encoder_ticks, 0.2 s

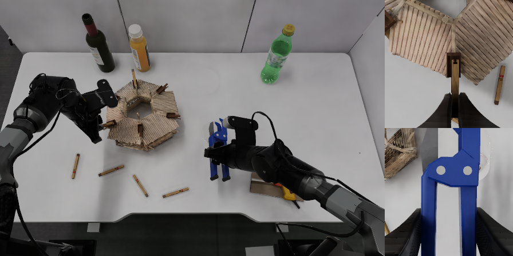R joints 39 84 -44 11 25 32, 257 -79 137, 39 40 -83, 5 -91 -42, 46. L joints -7 93 -68 -3 60 54, 327 248 145, 11 -7 -99, -88 -48 -6, 6. Camera -5 -8 859, 42 0 -91, 1 -100 0
2494,3006,1543,2170,2330,2415,46,1967,3102,1280,2009,2728,2663,6

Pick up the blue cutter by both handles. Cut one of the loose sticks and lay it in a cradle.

2494,3006,1543,2170,2330,2415,46,1967,3097,1289,2007,2716,2657,0
